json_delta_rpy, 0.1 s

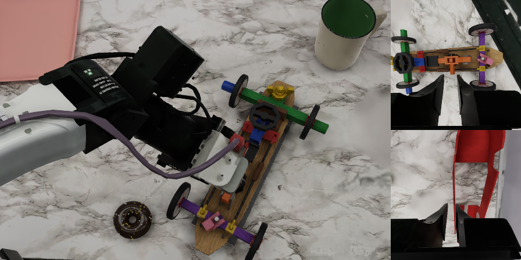R 423 -443 107, 31 -5 -95, -20 -98 -2, 15. L 193 3 150, -19 -70 -69, -87 44 -21, 23. Camera 1 -1 697, 41 6 -91, 4 -100 -5

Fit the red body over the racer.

{"right": {"position": {"x": 0.0, "y": -0.5, "z": 0.8}, "grip": 0.18}}
